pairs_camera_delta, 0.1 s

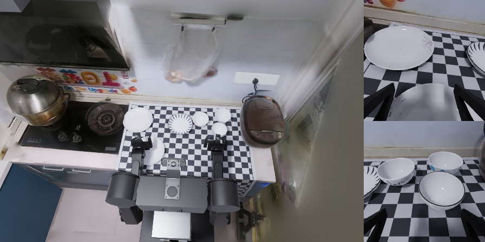R 214 110 1383, 4 -61 79, 100 5 -1, 99. L -250 108 1391, 4 -55 83, 100 -5 -8, 81. Camera 1345, 0 -52 -85

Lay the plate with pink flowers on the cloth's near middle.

R: position x=+2 y=+1 z=-1 | L: position x=-17 y=+30 z=-31 rotation rx=-4.8 ry=+5.1 rz=-7.8 grip=-26
